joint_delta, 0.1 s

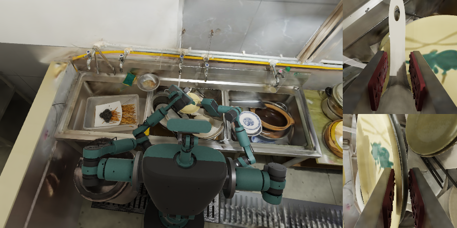R joints 151 -96 64 84 38 -72 -127, 521 -109 277, 41 71 -58, -12 -59 -80, 11. L joints -145 -122 135 -76 12 85 -10, 572 -12 323, 54 -29 -79, -62 -78 -13, 17. Camera -175 50 1464, 46 2 -89, 7 -100 2

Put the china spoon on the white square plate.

R496512510515507487502489 L518532485389498570509483
